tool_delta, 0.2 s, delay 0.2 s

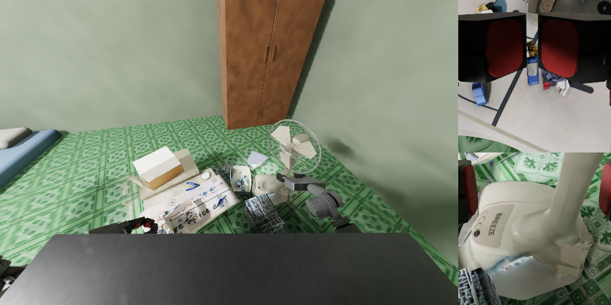R 421 799 559, 2 68 73, 100 -2 -2, 106. L -465 868 249, 39 75 54, 78 4 -62, 2. Base. Camera 952, -1 70 71, 100 1 0

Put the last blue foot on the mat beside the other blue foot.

R500500500 L496497498500500500498 B500500500
